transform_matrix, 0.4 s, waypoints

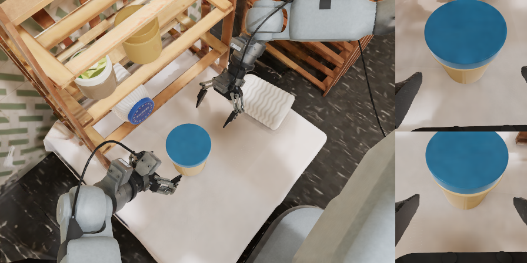R 429 -139 184, 0 70 -71, 100 -2 -1, 100. L 431 43 181, -1 -71 -71, -100 1 1, 100. Camera 179 222 1057, 26 -32 -91, -77 -63 0
right matrix: 0.017 1.000 0.005 0.429 0.713 -0.016 0.701 -0.139 0.701 -0.008 -0.713 0.184; gripper: 0.100
left matrix: 0.000 -1.000 -0.012 0.431 -0.708 0.008 -0.706 0.043 0.707 0.008 -0.708 0.181; gripper: 0.100

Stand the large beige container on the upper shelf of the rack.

right matrix: 0.012 1.000 0.012 0.431 0.711 -0.017 0.703 -0.142 0.703 0.000 -0.712 0.192
left matrix: -0.004 -1.000 -0.004 0.435 -0.707 0.005 -0.707 0.047 0.707 0.000 -0.707 0.189
